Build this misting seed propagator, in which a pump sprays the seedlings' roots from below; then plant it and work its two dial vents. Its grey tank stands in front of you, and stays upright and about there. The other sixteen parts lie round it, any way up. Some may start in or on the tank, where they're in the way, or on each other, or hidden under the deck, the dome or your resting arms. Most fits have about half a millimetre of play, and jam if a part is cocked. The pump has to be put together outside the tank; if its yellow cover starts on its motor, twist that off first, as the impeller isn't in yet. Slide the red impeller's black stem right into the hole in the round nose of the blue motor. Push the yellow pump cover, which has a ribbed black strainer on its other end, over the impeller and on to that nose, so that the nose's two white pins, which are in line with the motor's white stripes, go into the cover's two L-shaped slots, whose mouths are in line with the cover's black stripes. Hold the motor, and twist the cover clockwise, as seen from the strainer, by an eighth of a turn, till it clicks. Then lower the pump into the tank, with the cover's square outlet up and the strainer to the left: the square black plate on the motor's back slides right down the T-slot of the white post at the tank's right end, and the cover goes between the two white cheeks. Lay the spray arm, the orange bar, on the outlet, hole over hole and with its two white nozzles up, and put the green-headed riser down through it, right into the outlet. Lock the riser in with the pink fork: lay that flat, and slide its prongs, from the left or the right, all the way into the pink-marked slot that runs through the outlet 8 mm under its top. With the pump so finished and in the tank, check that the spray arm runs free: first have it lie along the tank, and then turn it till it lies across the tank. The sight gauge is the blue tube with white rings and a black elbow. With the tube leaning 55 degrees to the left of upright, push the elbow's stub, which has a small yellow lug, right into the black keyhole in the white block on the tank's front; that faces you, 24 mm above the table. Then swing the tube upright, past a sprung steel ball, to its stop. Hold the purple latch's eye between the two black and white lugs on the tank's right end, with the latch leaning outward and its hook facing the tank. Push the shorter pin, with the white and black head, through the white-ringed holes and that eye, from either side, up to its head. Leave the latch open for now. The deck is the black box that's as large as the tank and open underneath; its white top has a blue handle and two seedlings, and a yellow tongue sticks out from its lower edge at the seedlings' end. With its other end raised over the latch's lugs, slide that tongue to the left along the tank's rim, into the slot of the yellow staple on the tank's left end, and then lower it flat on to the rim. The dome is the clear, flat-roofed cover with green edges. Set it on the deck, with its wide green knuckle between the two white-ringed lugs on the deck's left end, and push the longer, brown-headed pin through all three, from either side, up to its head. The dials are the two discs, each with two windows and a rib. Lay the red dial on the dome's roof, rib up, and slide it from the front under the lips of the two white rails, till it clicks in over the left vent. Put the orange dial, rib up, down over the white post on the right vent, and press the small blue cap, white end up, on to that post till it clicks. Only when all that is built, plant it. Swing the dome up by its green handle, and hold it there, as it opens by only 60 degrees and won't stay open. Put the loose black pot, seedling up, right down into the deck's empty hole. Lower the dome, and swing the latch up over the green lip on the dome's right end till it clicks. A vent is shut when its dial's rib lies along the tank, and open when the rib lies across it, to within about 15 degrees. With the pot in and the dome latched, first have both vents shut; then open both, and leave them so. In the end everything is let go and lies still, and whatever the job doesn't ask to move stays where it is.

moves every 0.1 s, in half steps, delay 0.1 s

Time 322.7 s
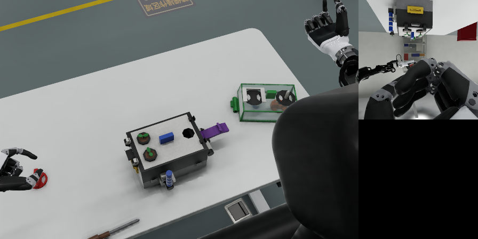C556 R601653449523442578490579561047e637642337 L420680343581528551447501585031e434658238

R510554501478506531500
R507558498478506531500
R503558497478504531500
R500558494476504530500
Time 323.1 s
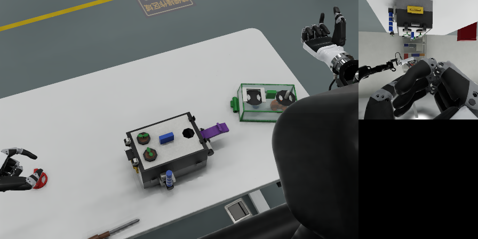C556 R603664449537462585473583549047e637645336 L420680343581528551447501585032e434658238

R498560493476504530500
R493558489478502531500e496528492
R491558489478502531500e497530491
R490558486477504532500
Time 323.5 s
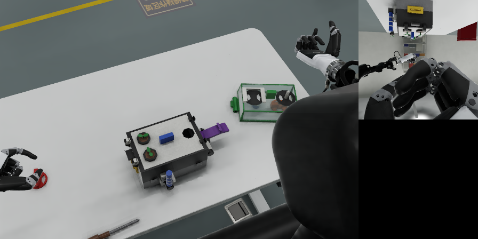C556 R603676447545486588456583535047e636649335 L420680343581528551447501585032e434658238

R486556485477502532500
R482552484480500529500
R483544486484502524500
R487536487488502519500
